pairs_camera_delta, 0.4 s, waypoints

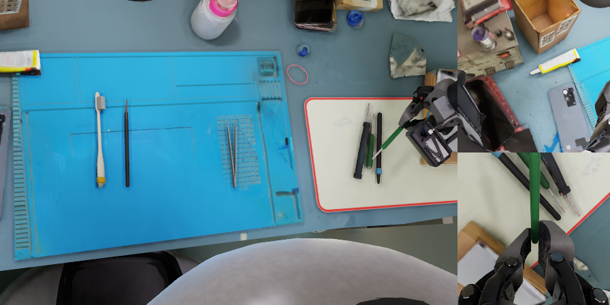R 319 -54 970, -47 30 83, -64 -77 -9, 7. L -356 -108 574, -1 -67 74, 92 29 28, 121. Camera 852, 33 -16 -93

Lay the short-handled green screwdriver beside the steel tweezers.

R: position x=+2 y=+0 z=-5 rotation rx=+0.0 ry=+0.0 rz=+0.3 grip=-6
